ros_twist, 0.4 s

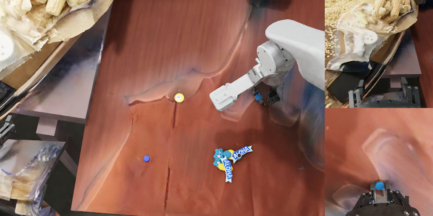R 470 -269 16, -1 0 -100, 94 33 -1, 19. L 464 314 201, 78 -23 -57, -29 -96 -1, 70. Camera 119 36 1151, 30 -6 -95, -19 -98 0

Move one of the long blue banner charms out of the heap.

right_twist: {linear: {x: 0.001, y: 0.001, z: 0.001}, angular: {x: 0.01, y: -0.01, z: 0.00}}
right_gripper: {position: 0.034}
left_twist: {linear: {x: 0.000, y: 0.000, z: 0.000}, angular: {x: 0.00, y: 0.00, z: 0.00}}
left_gripper: {position: 0.070}
